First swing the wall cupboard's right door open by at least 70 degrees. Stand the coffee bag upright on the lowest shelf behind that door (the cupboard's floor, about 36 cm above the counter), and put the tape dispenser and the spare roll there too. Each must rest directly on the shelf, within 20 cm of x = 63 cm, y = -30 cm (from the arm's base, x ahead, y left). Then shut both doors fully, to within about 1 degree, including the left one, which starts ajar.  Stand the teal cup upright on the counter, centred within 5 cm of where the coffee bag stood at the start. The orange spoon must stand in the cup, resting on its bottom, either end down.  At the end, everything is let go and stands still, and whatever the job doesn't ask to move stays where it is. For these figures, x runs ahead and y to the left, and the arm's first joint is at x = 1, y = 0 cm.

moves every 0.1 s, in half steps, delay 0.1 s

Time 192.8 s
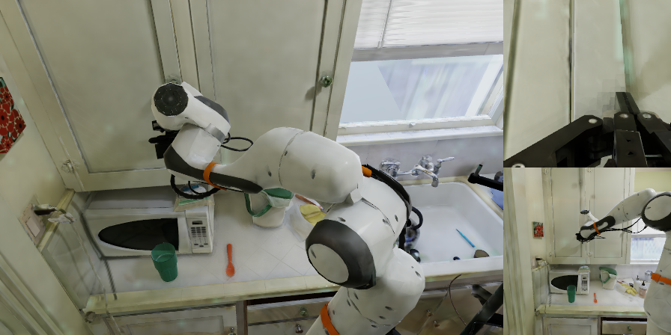C537 R444627463480562576403499475000e547602338

R515488506
R513488506
R510492501
R510492501
R510492501
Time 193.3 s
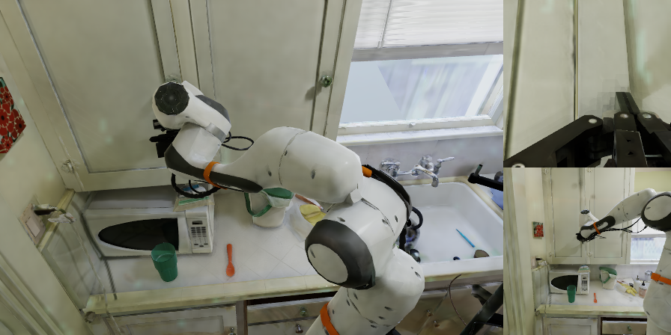C537 R445627464481562576403499476000e547602338

R510494501
R508496501
R508498501
R506500501
R504502500
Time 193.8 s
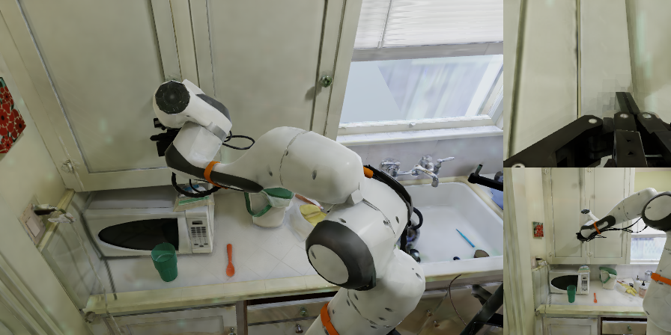C537 R445626464481561577403499476000e547602338

R504502500
R504502500
R504502500
R504502500
R504502500
R504502500
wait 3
R503504476
R505506454
R499534441492504501500
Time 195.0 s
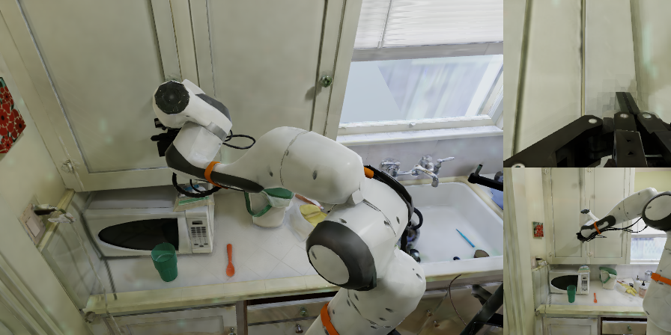C537 R447625464482561577403501477000e548602337

R492562431485506504500
R484584430481506506500
R483572444483504506500
R480578447481506506500
R478582449479506508500
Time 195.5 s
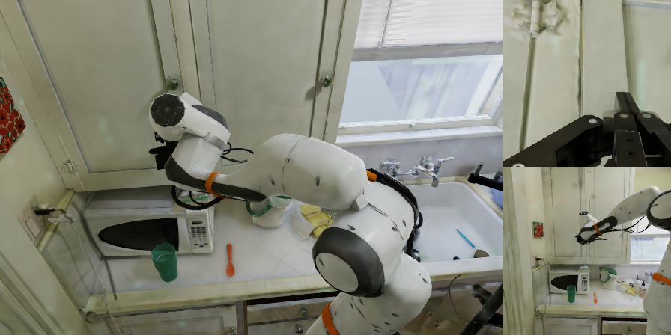C537 R447635457486566574402501480000e549602335

R474594447475508509500
R474580451479506510500
R469584452477506509540
R467588452475508509540
R465598452473508509540
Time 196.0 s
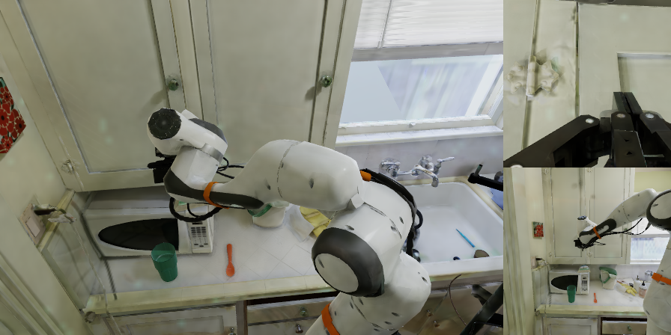C537 R447648453488572568401498485008e548602335

R467582458477506509531
R467584456477508509521
R465588454475508509512
R464598449473510509500
R465580456477508507500
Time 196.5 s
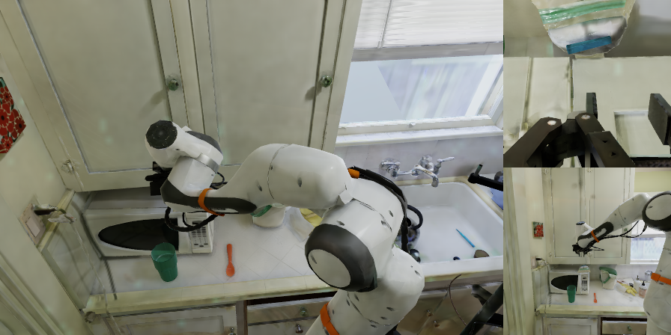C537 R445663449491579560401496490044e546602338

R465582456475510507500
R465586454473510509500
R466596450469512508500
R469578456475510507500
R467580456473510507500
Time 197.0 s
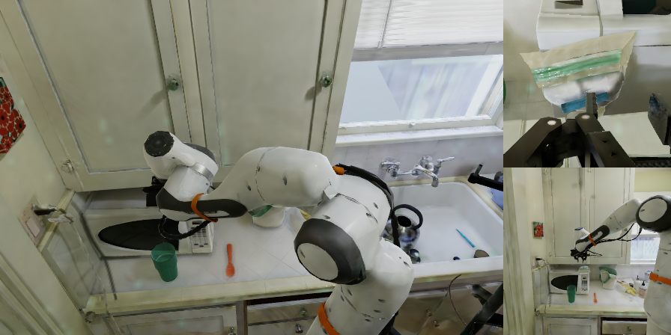C537 R443678444493586550400494497044e542603341

R467584454471512507500
R466594450467514506500
R469578456473512507500
R467580456473510507500
R465582454471512507500
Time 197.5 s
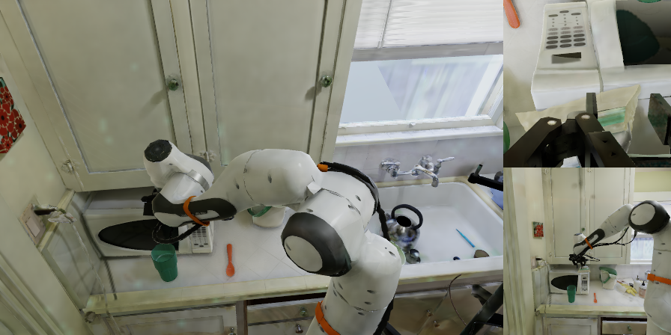C537 R441693440495592538400493503044e537604346

R463592451469512506500
R467574458475510507500
R465578460475508507500
R463580459473510507500
R459588457471510507500
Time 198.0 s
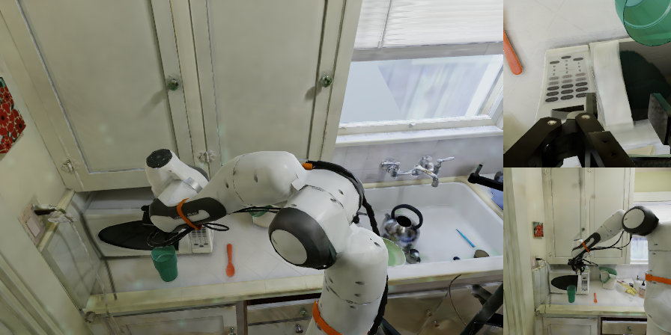C537 R440707435497597525401494511044e532606351

R460572465477506507500
R457570469479506508500
R457562471481506508500
R455558471481506510500
R457554473483504510500
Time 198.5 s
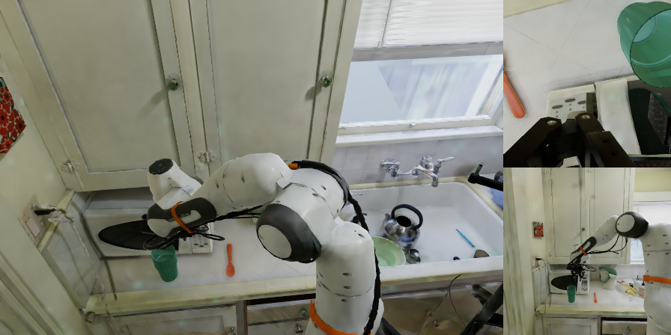C537 R439722431499599511401497517044e527609356

R458546477485504510500
R462532481489502509500
R462526483491502509500
R463522486493502509500
R464522484493504509500
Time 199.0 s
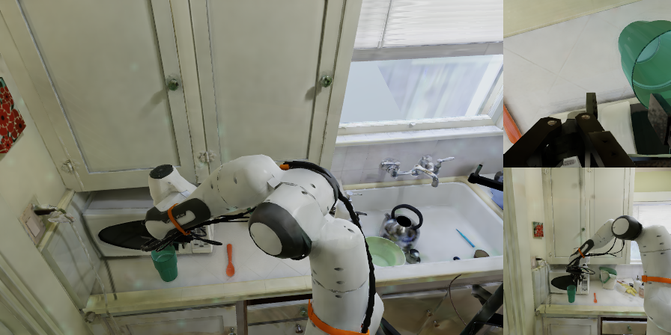C537 R437728429499600506402498518044e524611359

R466522484491504509500
R466522484491504509500
R466524484491504509500
R467520486493502509500
R467514488495502509500
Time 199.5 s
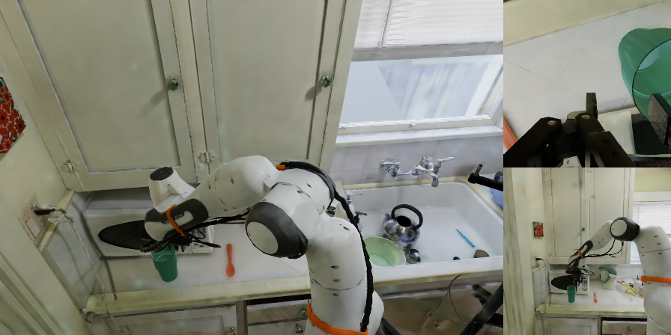C537 R437731428499600503402498519044e522612360

R469508488495502509500
R469504488495502509500
R469504488495502509500
R469504490495502509500
R475504493497502508500
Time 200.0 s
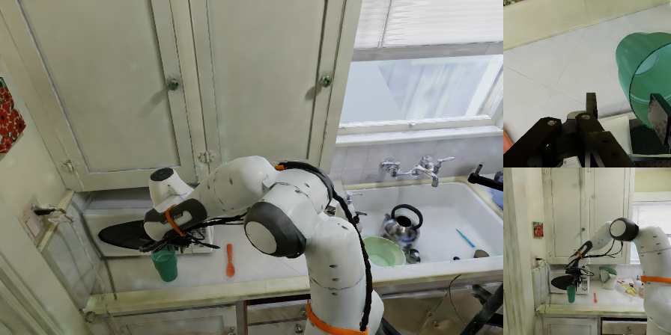C537 R435732427497600502402497520044e522613361

R484504496
R492504499
hold
hold
hold
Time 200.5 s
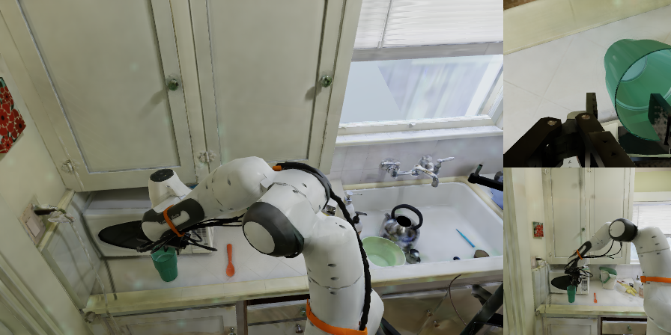C537 R432733426494600501402494520044e521614361

hold
R500514500
R500532500
R500546500
R502558500
R502554498
R504544498
R506530499
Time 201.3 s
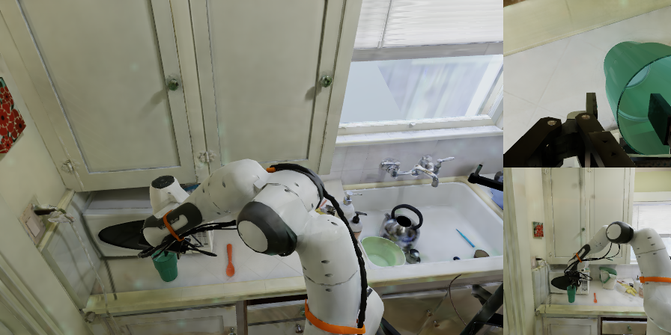C537 R432741427494600500402494521044e518616364

R506518499
R508508497
R508504497
R508502497502498498460
R508502497502498498460
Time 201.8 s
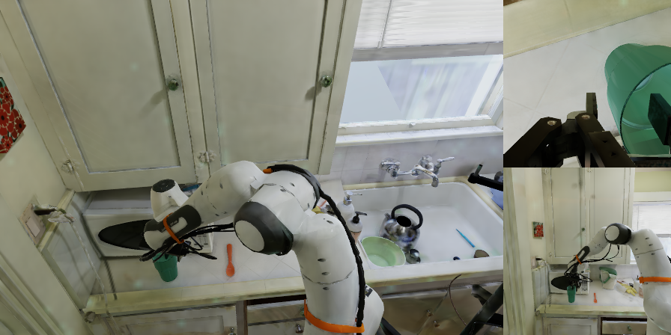C537 R431744427494600500402494521041e517617365

R508504497502498498460
R508504497502500498470
R508502497502500498480
R506502499502500498490
R506500499502500498495
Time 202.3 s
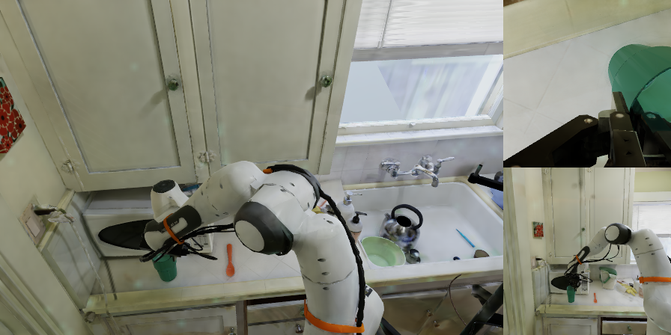C537 R432744427494600500402494520005e517617365

R506500499502500498495
R506488499502500498495
R506476499
R506454501
R504434500
R506424499
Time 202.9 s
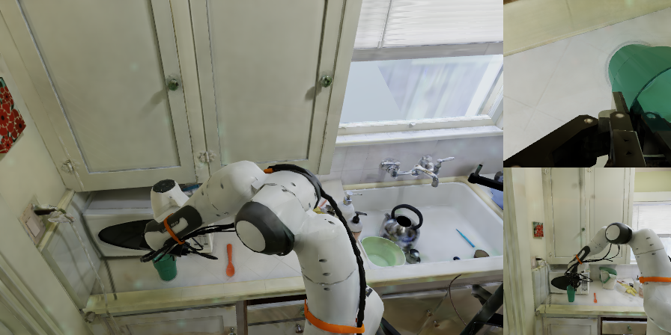C537 R432742427493600501402493520005e517617364

R509420495
R509440495
R507460495
R507478495497502496495
R507488495495502495495
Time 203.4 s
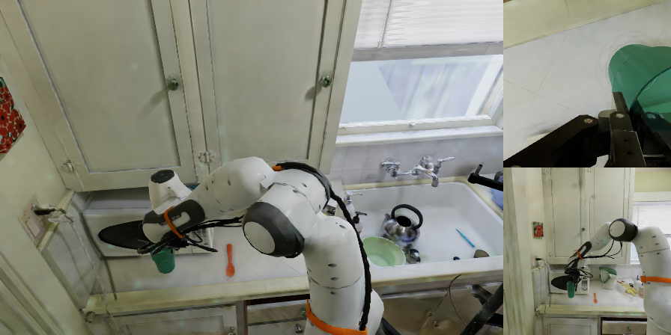C537 R432733427493600503402492519005e521613361

R505490495495502495495
R502488498
R498488500
R498492502
R498496500
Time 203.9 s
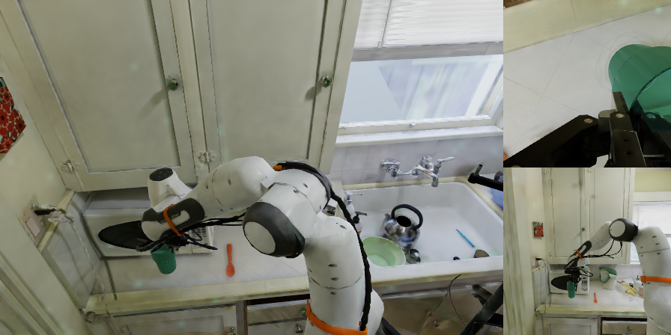C537 R433732426495600501402495520005e521613361

hold
hold
hold
R522496501
R544488503
R572488503
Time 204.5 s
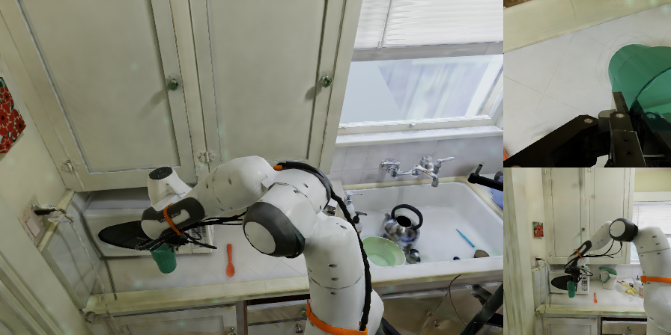C537 R434731427495600501402495521005e522612360

R595488501
R607490499
R609494497
R611496497
R609498499503496504495
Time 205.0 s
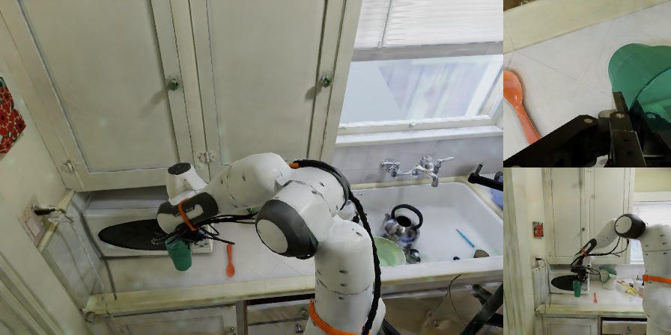C537 R451730429497600499403497522005e529609356

R579500497503496504495
R577500497505496507495
R577502499505494507495
R588504502505494507495
R572504503505496507495
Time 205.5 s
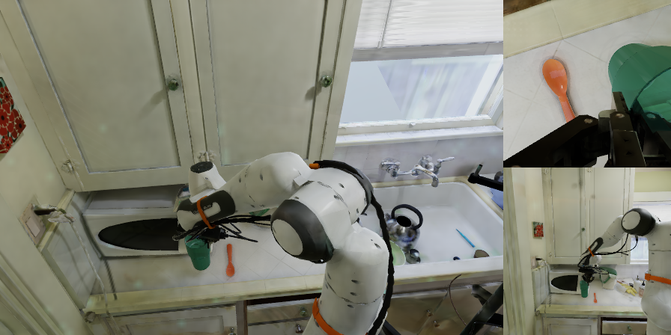C537 R466730429498600499402498522005e536606352

R574502503505496507495
R578502503505496507495
R586502504505496507495
R570502504507496507495
R574502505507496507495
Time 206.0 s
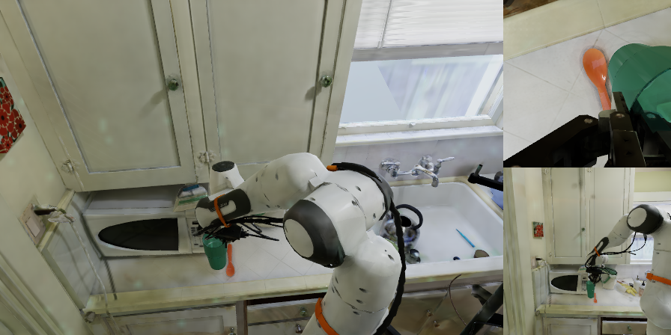C537 R481730430498600498403498522005e542604348

R576502503507496507495
R586502506505496507495
R570502506507496507495
R572502507507496507495
R576502505507496505495
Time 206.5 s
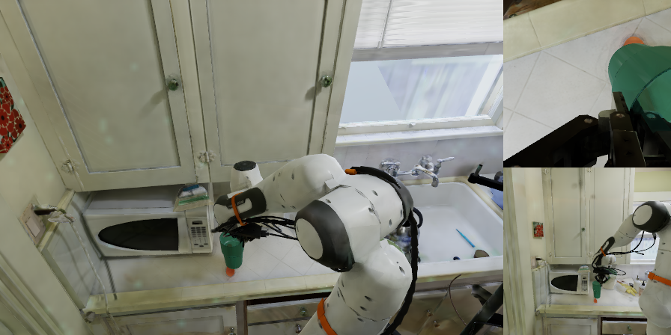C537 R496731431497600498403497523005e547602344

R586502506507496505495
R570502506507496505495
R575502509507498505495
R579502509508500503495
R589502511508500503495
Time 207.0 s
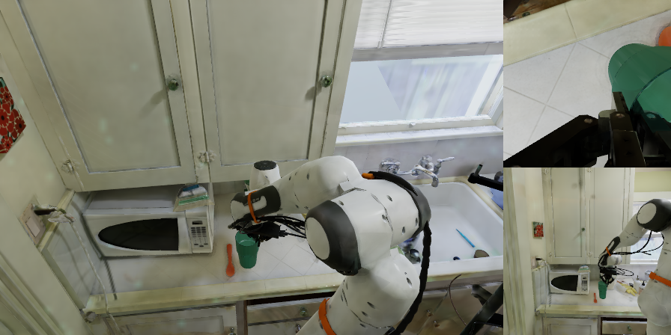C537 R511731432495600497403496524005e552602341

R573502511510500501495
R577502511510498501495
R583502514510496499495
R595502515510494499495
R579502515510494499495
